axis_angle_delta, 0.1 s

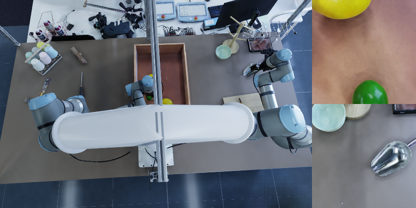R 490 -787 241, 17 5 -99, -3 -100 -5, 88. L 404 23 49, 0 0 -100, -41 -91 0, 88. Camera -170 -5 1633, 31 -1 -95, -6 -100 0

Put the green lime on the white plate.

left position: 0.1 -0.2 -1.0; rotation: -0.49 -0.48 0.73 0.2
